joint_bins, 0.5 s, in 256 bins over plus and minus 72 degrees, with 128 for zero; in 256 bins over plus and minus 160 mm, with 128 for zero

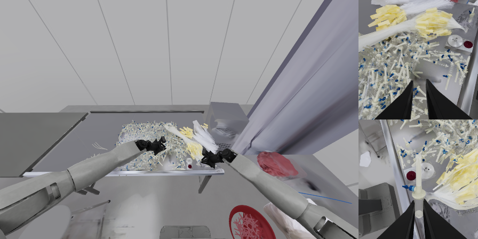R joints -15 -43 41 94 -12 -27 44, 507 -119 128, 18 64 -74, 95 -31 -4, 12. L joints 45 55 -76 -89 39 14 24, 599 176 171, 37 -63 -69, -90 -42 -10, 19. Torso joints -37. Base. Camera 156 61 877, 74 0 -67, 0 -100 0

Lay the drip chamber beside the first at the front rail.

108 124 145 120 146 118 150 0 143 119 123 145 110 146 153 55 128 128 128 128
